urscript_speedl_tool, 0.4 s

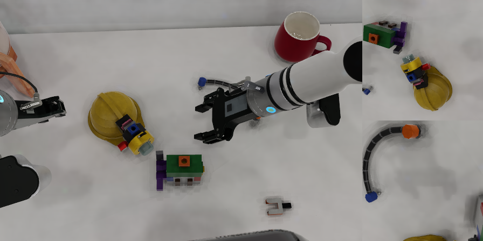R 39 648 305, -58 80 11, -4 11 -99, 47. L -197 536 266, 13 88 45, -94 25 -22, 22. Camera 775, 0 90 43, 100 0 0

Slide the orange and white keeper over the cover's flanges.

speedl(in_tool([0.070, 0.081, -0.021, -0.09, 0.70, -0.05]), a=5) # right
rq_move(61) # right
speedl(in_tool([0.023, -0.041, -0.018, 0.35, 0.09, 0.61]), a=5) # left
rq_move(165) # left
